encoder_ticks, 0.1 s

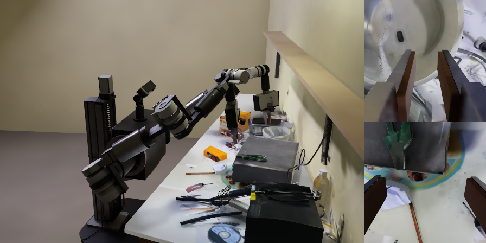R joints 33 99 17 -38 95 115 47, 571 -100 206, 17 1 -99, 7 -100 1, 56. L joints -38 75 16 -57 -120 99 6, 690 341 143, 14 -3 -99, -72 -69 -8, 16. Torso joints 237. Base. Head 1 43. Camera 760 -1687 866, -25 91 -34, 96 27 0
2422,3172,2240,1611,3129,3360,2588,56,1611,2901,2227,1403,687,3179,2120,16,237,0,0,2048,2064,2542

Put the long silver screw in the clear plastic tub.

2460,3150,2257,1598,3151,3400,2598,56,1611,2901,2227,1403,687,3179,2120,16,237,0,0,2048,2063,2542
